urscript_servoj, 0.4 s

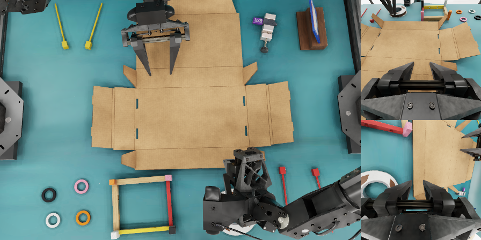R joints 36 17 24 -44 56 59, -127 -97 54, 46 35 -82, 87 1 49, 29. L joints 35 45 -9 -47 92 137, 114 48 37, -84 -7 -53, -8 100 -2, 43. Camera -166 4 766, 21 0 -98, -2 -100 0
servoj([0.6308, 0.3029, 0.4248, -0.7649, 0.9821, 1.0225]) # right
rq_move(139) # right
servoj([0.6154, 0.7801, -0.1582, -0.8232, 1.6131, 2.3851]) # left
rq_move(84) # left

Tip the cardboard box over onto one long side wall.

servoj([0.6215, 0.3676, 0.4315, -0.7971, 0.9420, 1.0657]) # right
rq_move(135) # right
servoj([0.6186, 0.8353, -0.1613, -0.8174, 1.5877, 2.4138]) # left
rq_move(32) # left
